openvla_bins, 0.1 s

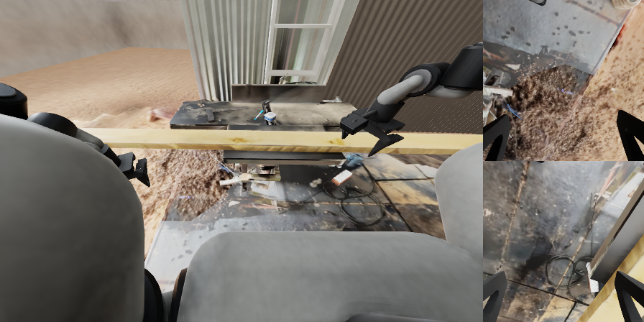R 360 -53 442, 0 70 72, -37 -66 65, 89. L -307 75 389, 0 70 71, -91 29 -29, 89. Base. Camera 476, 0 -69 -72

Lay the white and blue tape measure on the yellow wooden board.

128 128 128 128 128 128 253 128 128 128 128 128 128 253 132 127 129
